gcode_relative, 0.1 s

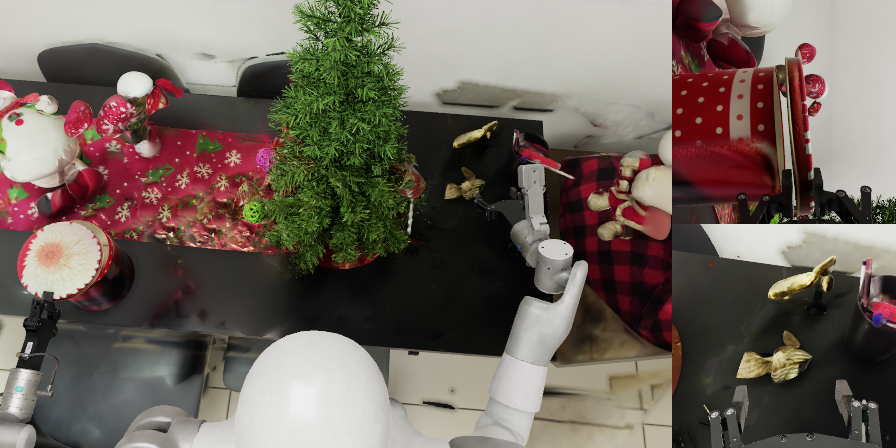R 572 -318 160, 79 23 -57, 28 -96 0, 71. L 249 556 184, 100 -3 0, 0 0 100, 15. Camera 20 -4 1299, 37 2 -93, 10 -100 2

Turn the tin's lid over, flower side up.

T2 G91 G1 X-0.1 Y0.4 Z0.3 A0.0 B0.0 C0.0 S0.0
